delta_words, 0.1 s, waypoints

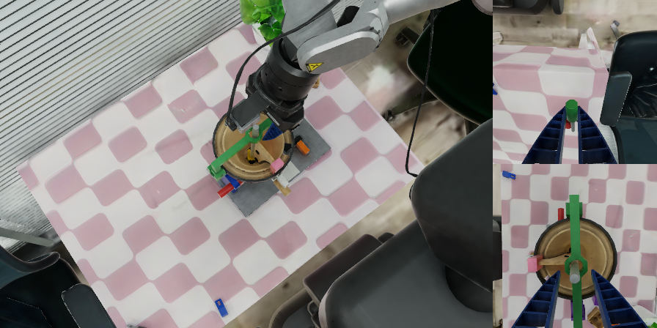R 27 869 300, -26 94 -20, -64 -2 77, 43. L -186 1056 -150, -3 99 16, -78 8 -62, 14. Camera 1120, 0 97 25, 100 0 0

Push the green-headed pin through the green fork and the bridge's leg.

R right 0 tipaway 0 close 1 L right 13 up 28 away 33 tipaway 5 ccw 1 tipright 5 close 14
